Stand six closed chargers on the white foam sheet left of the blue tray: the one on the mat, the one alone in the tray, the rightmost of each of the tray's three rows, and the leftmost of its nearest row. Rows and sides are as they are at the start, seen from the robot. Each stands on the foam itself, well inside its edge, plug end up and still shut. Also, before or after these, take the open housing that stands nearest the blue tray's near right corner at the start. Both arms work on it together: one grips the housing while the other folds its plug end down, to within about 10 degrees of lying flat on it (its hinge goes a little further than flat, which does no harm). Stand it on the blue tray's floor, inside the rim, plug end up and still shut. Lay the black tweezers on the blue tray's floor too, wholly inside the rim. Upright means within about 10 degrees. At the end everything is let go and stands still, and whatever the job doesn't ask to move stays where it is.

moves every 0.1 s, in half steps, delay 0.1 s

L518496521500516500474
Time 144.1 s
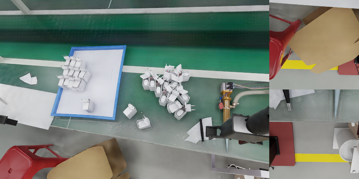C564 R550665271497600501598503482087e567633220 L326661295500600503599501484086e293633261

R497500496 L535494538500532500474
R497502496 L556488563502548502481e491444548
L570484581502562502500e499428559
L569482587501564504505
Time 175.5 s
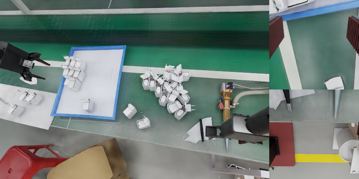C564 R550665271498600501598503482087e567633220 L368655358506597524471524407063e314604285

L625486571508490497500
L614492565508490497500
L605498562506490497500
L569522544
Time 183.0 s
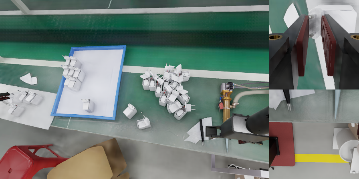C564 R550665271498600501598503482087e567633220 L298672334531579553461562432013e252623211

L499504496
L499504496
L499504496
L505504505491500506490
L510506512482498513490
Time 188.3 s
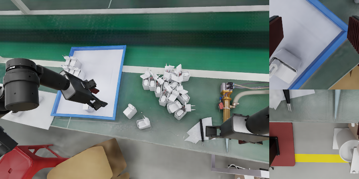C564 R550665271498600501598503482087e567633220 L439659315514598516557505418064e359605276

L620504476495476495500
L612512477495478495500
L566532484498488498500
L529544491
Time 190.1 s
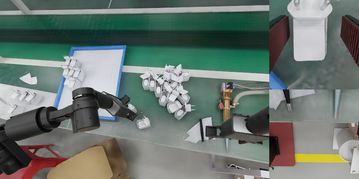C564 R550665271498600501598503482087e567633220 L461686308514598515573500432050e374606266

L500500500500498500493
L500500500500500500493
L500500500500500500493
L500500500500500500493
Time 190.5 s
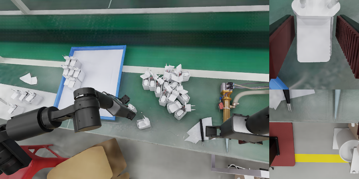C564 R550665271498600501598503482087e567633220 L461686307513598515574500432039e374606265

L500500500500500500493
L500500500500500500493
L500500500500500500493
L500500500500500500493
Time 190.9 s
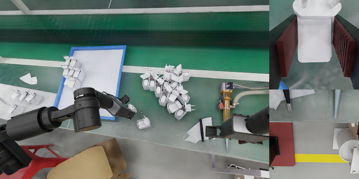C564 R550665271498600501598503482087e567633220 L461686307513598515574500432031e374606265

L500500500500500500495
L500500500500500500495
L500470500500500500507
L500440500
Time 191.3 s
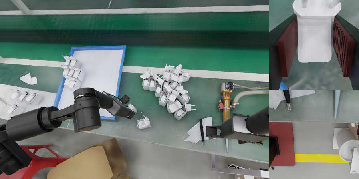C564 R550665271498600501598503482087e567633220 L461685307513598515574500432030e375605266

L502430502
L502436502
L500464502e497474515
L500486502e494486511
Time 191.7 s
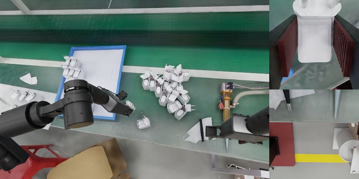C564 R550665271498600501598503482087e567633220 L462673307514598515574500432030e375601268

hold
hold
hold
L474486503
L446472504
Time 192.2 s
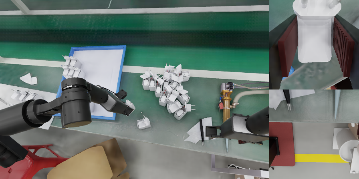C564 R550665271498600501598503482087e567633220 L460671307514598515573500432030e371600271

L412458510500496500500
L390444512
L381444516502496500500
L379448516
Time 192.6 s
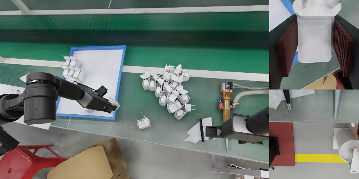C564 R550665271498600501598503482087e567633220 L440661309513598516575500434030e356603278

L375464515500496500500
L370480514500494500500
L366494512500494500500
L366500512
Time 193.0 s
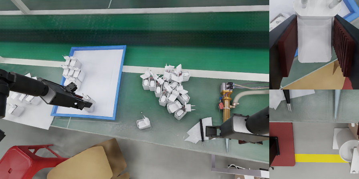C564 R550665271498600501598503482087e567633220 L414656311513598516577500436030e335608283

L366502512500494500500
L364502513500494500500
L364502513500494500500
L364502513
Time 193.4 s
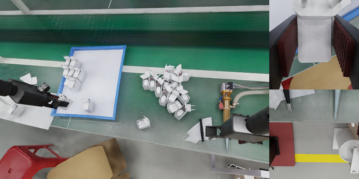C564 R550665271498600501598503482087e567633220 L387656313513598516579500439030e312612281

L364502513500494500500
L364502511500494500500e397512462
L366502510500494502500e403510457
L366502510498492502500
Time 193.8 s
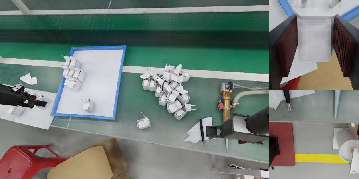C564 R550665271498600501598503482087e567633220 L359656316512598517581500441030e290614274

L366502510498494500500
L364502511500494500500
L364500511500492500500
L365502508500492500500
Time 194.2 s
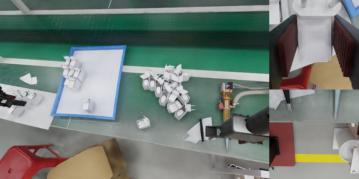C564 R550665271498600501598503482087e567633220 L335656317512598517582500443030e273613264

L363502509500492500500
L363502509498492502500e442494438
L366502510498494500500e453494444
L370502510500494500500
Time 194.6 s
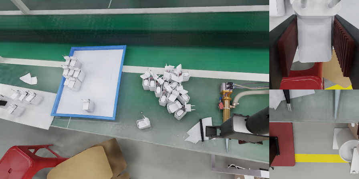C564 R550665271498600501598503482087e567633220 L305656320511598517584500445030e258611250

L391528506500492500500
L415554503500494500500
L455582498
L483598497
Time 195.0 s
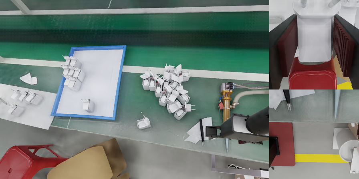C564 R550665271498600501598503482087e567633220 L287665322510598518586501448030e254614240

L497602494
L497598494
L497572496
L499546496
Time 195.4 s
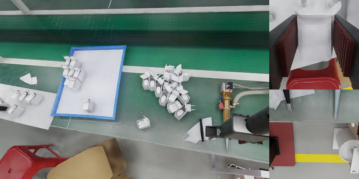C564 R550665271498600501598503482087e567633220 L287682321511598518585500448030e255620234

L502522498
L500506500e508510501
hold
hold
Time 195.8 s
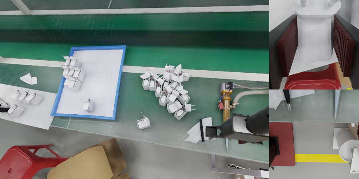C564 R550665271498600501598503482087e567633220 L287686321511598518586500448030e256623232

hold
L500502500500500500518
L500502500500500500518
L500502500500500500514
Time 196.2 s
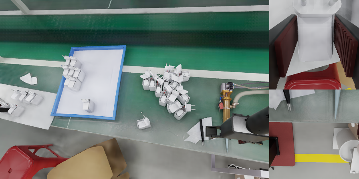C564 R550665271498600501598503482087e567633220 L287686321511598518586500448038e257623232

hold
hold
hold
L500466500
L500434500
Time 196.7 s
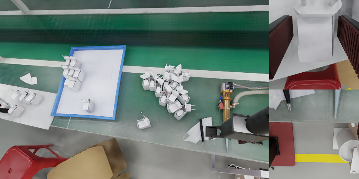C564 R550665271498600501598503482087e567633220 L287686320510598516586499448046e256622234

L501398504
L503380504
L540404505500494500520
L578434504500490500520
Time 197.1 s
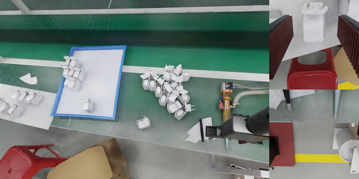C564 R550665271498600501598503482087e567633220 L289665321510598517588499452051e256616241

L613462504502490502515
L631476502502488502500
L638488501502488500500
L638490501502488500500e587522577
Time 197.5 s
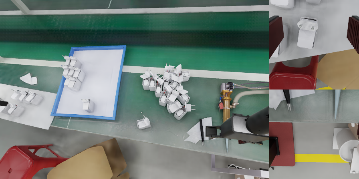C564 R550665271498600501598503482087e567633220 L311660321508598518592500461064e264615253

L640492501500488500500e602522577
L645492502500488500500
L642492500502488500500
L642492500502488500500
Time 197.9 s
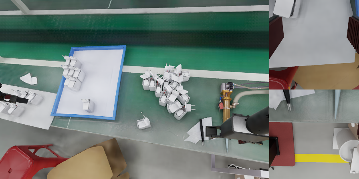C564 R550665271498600501598503482087e567633220 L343658321506598519596500474064e287618269

L642492500500486500500
L642492500500486500500
L640494499500488500500
L642494496500488500500
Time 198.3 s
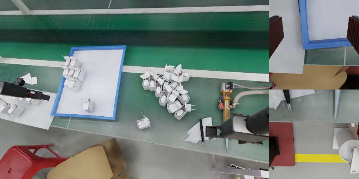C564 R550665271498600501598503482087e567633220 L371657321503598520599500486064e311618278

L642492496502486500500
L640492499502486500500
L634500498500486500500
L623506496500486500500
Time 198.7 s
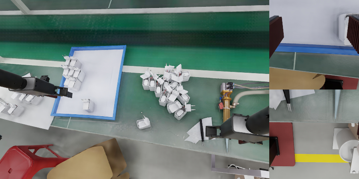C564 R550665271498600501598503482087e567633220 L398657321501598520600500498064e334614281

L577528496500492500500
L534546498
L508534499
L502512498
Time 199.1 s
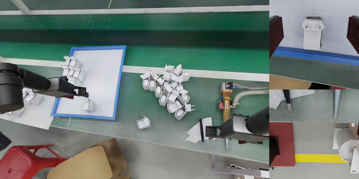C564 R550665271498600501598503482087e567633220 L409663320500598520600500501064e344613279

hold
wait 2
L498530488500502500495
L497558474500504500495
L496582478500502502495
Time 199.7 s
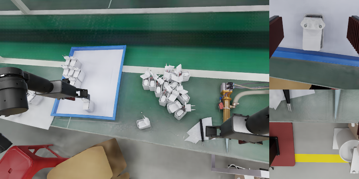C564 R550665271498600501598503482087e567633220 L409669318500598521600500500060e342617277

L498592490500500502493
L499572494498500500493
L497550496498500500493
L498524500500500500493
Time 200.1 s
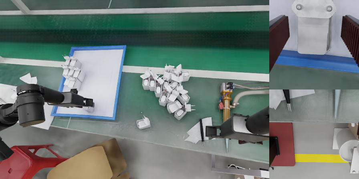C564 R550665271498600501598503482087e567633220 L409682317500598520600500500053e340623274

L498508500500500500493
L500500500500500500493
L500500500500500500493
L500500500500500500493
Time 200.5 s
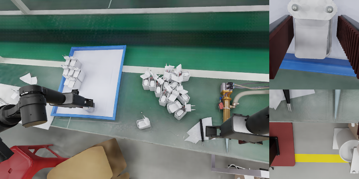C564 R550665271498600501598503482087e567633220 L409684317500598521600500500042e339624273

L500500500500500500493
L500500500500500500493
L500500500500500500493
L500500500500500500493
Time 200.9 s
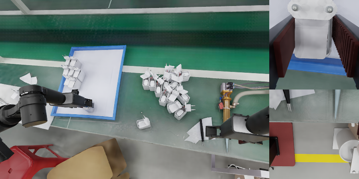C564 R550665271498600501598503482087e567633220 L409684317500598521600500500031e339624273

L500500500500500500493
L500500500500500500495
L500500500500500500495
L500470500500500500507
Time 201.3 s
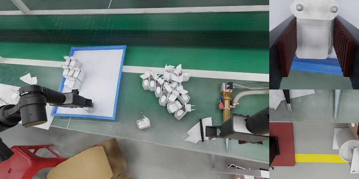C564 R550665271498600501598503482087e567633220 L409684317500598521600500500031e339624273

L500440500
L502430502
L500436502
L500462502
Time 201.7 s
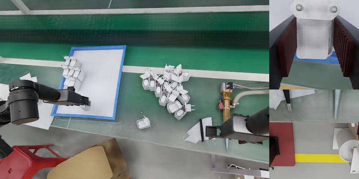C564 R550665271498600501598503482087e567633220 L408672317499598520600501499031e341620275

L502488502
hold
hold
L471502499500506500500
L442502496500510500500
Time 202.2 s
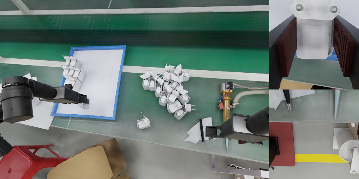C564 R550665271498600501598503482087e567633220 L407670317501598521600500497031e338620276

L404502495500514500500
L381502493500520500500
L373502493500520500500
L369504494500520500500
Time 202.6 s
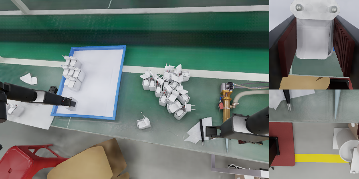C564 R550665271498600501598503482087e567633220 L386671315504598520599500483031e319624274

L369506494500520500500
L367504494500520500500
L369504494500520500500
L368502492500520500500
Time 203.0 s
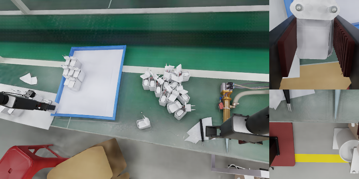C564 R550665271498600501598503482087e567633220 L360671314507598519594500466031e293625267

L368502492500518502500e389492437
L369504494500518502500e396488430
L385516493498516500500
L395526493498514500500
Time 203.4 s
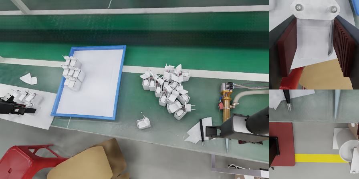C564 R550665271498600501598503482087e567633220 L334673312510598518587500451031e273624254

L436552494500506500500
L469576496
L491566494
L495546495
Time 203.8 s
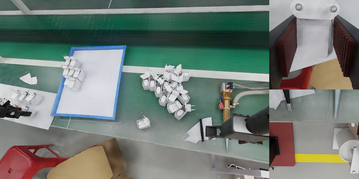C564 R550665271498600501598503482087e567633220 L325684311510598517586500449031e264624244

L500520498
L500506498
hold
hold
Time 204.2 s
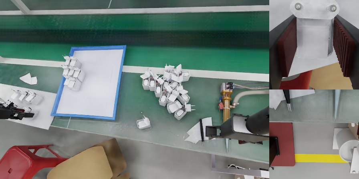C564 R550665271498600501598503482087e567633220 L326686312511598518586500449031e264626242

L500502498500500500517
L500502498498502500517
L498502500498502500514
L498500500500500500505
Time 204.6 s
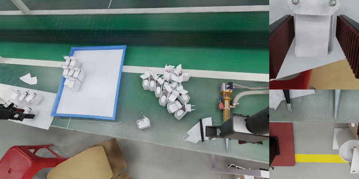C564 R550665271498600501598503482087e567633220 L326687311511598517586500448045e264626242

hold
hold
R490496502500506500475 L500468500
R481492506500512500475 L500438500
R467488510502516502482 L501404504
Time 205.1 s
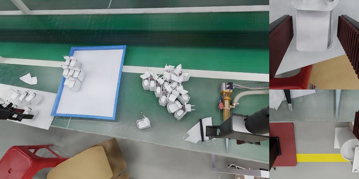C564 R549664271498600501598503479071e566633221 L325683311510598516586500448046e264624244

R455486512502520502500e485492517 L503382506
R444484516502526502505e482490522 L539400501507506493520
R442482517502528502500 L572432493510514488520
R436482518503530504500 L605462483505520483515
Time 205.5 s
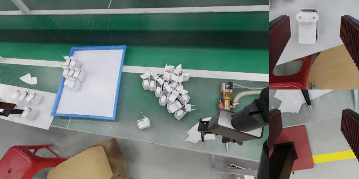C564 R538661274497600503591504458060e560632225 L332662310515597519583498445061e268620253

R434482518503530504500 L624478479500524480505
R434482518503530504500e462490525 L636488477500528478500e563534531
R434484518502530502500e467488522 L634492477500526480500e565536523
R436486518502528502500 L638496475502526477500
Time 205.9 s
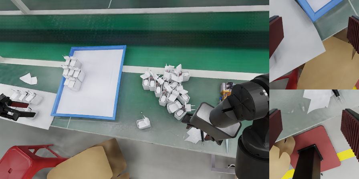C564 R525658278496600506577507437060e550631231 L359659306532593515571487431064e277625258

R434486518504528501500 L636498475506528477500
R434486518504530501500 L631500474506526479500
R432488519503530504500e457488518 L633500473508524478500
R432488519503530504500e461486517 L636498475512524475500
